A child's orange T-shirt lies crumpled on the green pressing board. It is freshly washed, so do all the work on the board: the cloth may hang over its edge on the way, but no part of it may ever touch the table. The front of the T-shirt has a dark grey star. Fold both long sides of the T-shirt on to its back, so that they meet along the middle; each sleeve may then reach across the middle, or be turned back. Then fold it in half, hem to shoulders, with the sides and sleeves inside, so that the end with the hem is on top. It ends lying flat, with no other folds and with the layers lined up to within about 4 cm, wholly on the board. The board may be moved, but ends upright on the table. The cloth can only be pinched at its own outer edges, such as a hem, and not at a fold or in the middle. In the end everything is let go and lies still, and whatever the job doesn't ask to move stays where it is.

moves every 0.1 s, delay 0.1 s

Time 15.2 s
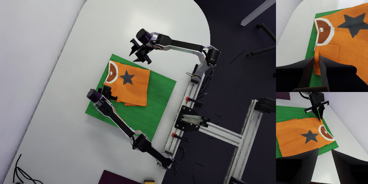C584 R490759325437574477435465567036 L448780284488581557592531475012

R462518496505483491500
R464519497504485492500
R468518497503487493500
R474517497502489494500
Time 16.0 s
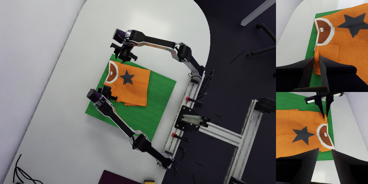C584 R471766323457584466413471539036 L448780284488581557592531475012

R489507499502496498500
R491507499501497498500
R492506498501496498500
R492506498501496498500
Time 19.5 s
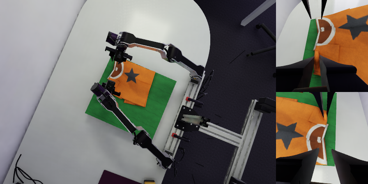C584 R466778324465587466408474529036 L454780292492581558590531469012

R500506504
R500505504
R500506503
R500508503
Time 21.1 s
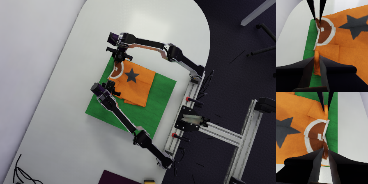C584 R466782325463586466408473530013 L454780292492581558590531469012

R502479492507500503490 L500479490504500503490
R503458484514499507490 L500459480508500506490
R504439476517497511490 L499441474510500508490
R502429470516496513490 L495432472511500510490
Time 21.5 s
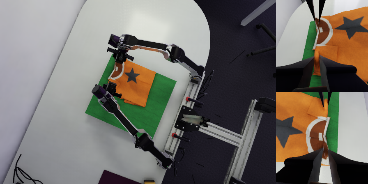C584 R468775323460589478409466525013 L455773287490578561589535470012

R502428472514498516490 L494429473512499514490
R503432473511499518490 L495431474512499517490
R505434474510499519490 L498434475511499518490
R506433475510499519490 L498433475511499518490
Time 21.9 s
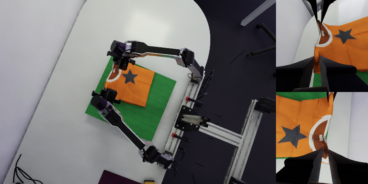C584 R468752315443582493418445517013 L454750279477565572581554476012

R506432476509499519490 L498432476512499518490
R505432476509499519490 L497432476512499518490
R505432477509499519490 L498433477511498518490
R505433477508498519490 L498434478510498519490
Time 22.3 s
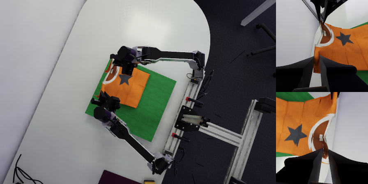C584 R469730309427568504432427509013 L454728272464549580568572486012

R505434480507496520490 L499433480510497520490
R505434482507495521490 L498434480510496521490
R505434485507496522490 L499434481510496521490
R505434486507496521490 L499435482510496521490
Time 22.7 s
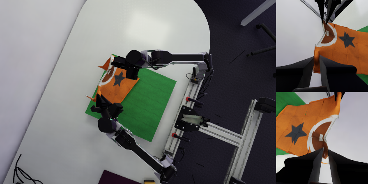C584 R469709303412548506452412498013 L454705266452529583548587498012

R501437489507496521490 L494437486510495521490
R497440493507496521490 L490440489510495521490
R491449498506496520490 L485449494510494520490
R486457502506497519490 L480457498510493520490
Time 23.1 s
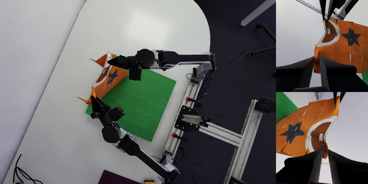C584 R467688300403523505476404486013 L451685263443505582525596512012

R480465506505498519490 L476466503510493519490
R476473510505499518490 L472476507509492518490
R472478514505499517490 L468482510509492517490
R469480516505499517490 L467483513509493517490
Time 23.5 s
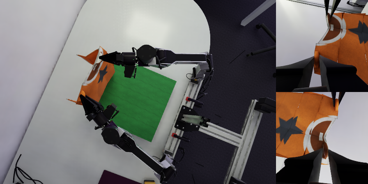C584 R459676303400498502501402478012 L442673265437479575499596526012

R479488513503500511490 L477491509505495511490
R480491512502500509490 L478493509505495509490
R480488510503499511490 L477489508506495511490
R480483511503499513490 L479484507506495512490
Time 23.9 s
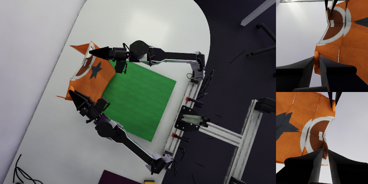C584 R450671307401483501516405475012 L433669269437464568484593534012

R487491508502500507490 L486492504503496507490
R489495507502500505490 L488494503503497506490
R490492505502499506490 L488492502503497507490
R491489505502500507490 L488491501504497507490
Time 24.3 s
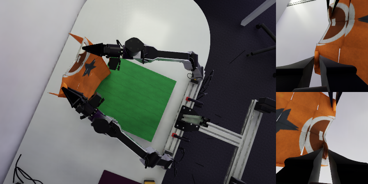C584 R445669310403475499524407473012 L429666271438456565475589537012

R492491505502500506490 L490493501503497506490
R494492504501500505490 L491494501502497505490
R495493504501500505490 L493494500502497505490
R495492503501500505490 L493493500503497505490
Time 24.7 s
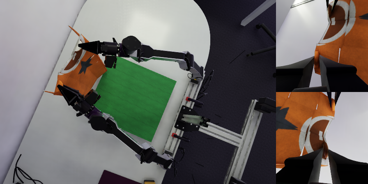C584 R442667311405470499529409471012 L426665273439451562469587539012

R495491503501499505490 L493493500503497505490
R497492502501499504490 L494495499502498504490
R500494502 L497497498501499503490
R501495500 L499497497
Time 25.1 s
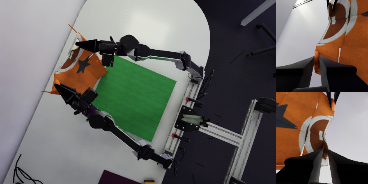C584 R440667312406467498532410471012 L424664273439447560466585540012

R503494499 L501495497
R503493499 L501494496
R503494499 L501494496
R503495499 L501496497
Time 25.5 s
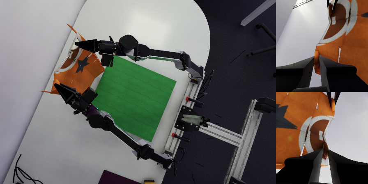C584 R440666312406466498533410471012 L424664273440447559465584541012

R502497500 L500498498
R502498500
hold
hold
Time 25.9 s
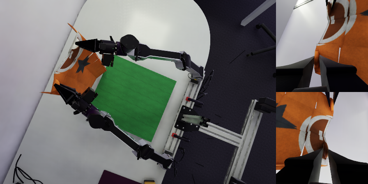C584 R441665312406465498534411470012 L424663273440446559464584541012

hold
hold
hold
hold
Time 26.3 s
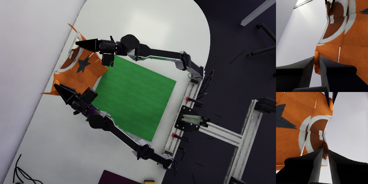C584 R441665312406465498534411470012 L424663273440446559464584541012

hold
hold
hold
hold
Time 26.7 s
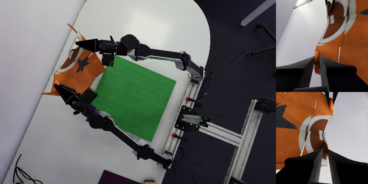C584 R441665312406465498534411470012 L424663273440446559464584541012

hold
hold
hold
hold
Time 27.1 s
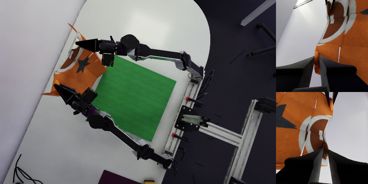C584 R441665312406465498534411470012 L424663273440446559464584541012

hold
hold
hold
hold
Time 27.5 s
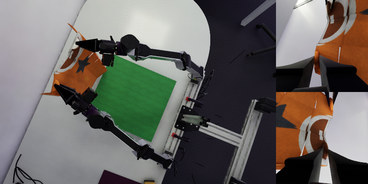C584 R441665312406465498534411470012 L424663273440446559464584541012

hold
hold
hold
hold
hold
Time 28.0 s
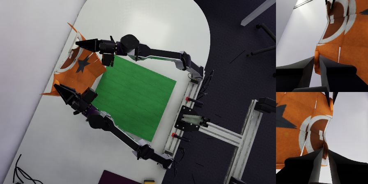C584 R441665312406465498534411470012 L424663273440446559464584541012

hold
hold
hold
hold
hold
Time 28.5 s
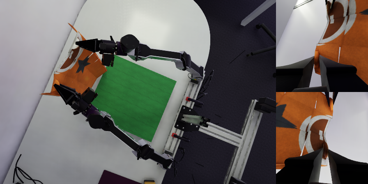C584 R441665312406465498534411470012 L424663273440446559464584541012

hold
hold
hold
hold
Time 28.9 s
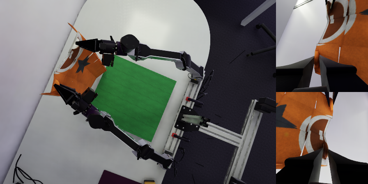C584 R441665312406465498534411470012 L424663273440446559464584541012

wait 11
R495514501500500494490 L496514502496503496490
R491529503500500487490 L492529503492507492490
R491529504500500488490 L490529502492506491490
R497529501499501487490 L494530498491506489490
R503531499498501484490 L503529496491509488490
